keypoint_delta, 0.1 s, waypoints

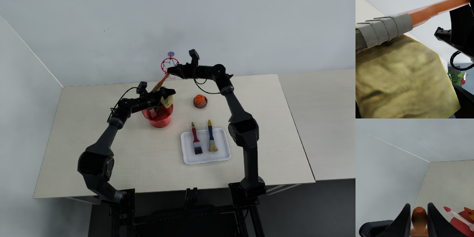R -43 729 638, -92 24 30, 34 86 38, 17. L -60 788 533, 75 41 51, 49 -87 -1, 85. Camera 1071, -2 88 47, 100 2 0

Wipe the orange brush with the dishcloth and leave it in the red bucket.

R501500499506512508498491499 L467520483485515512499489505
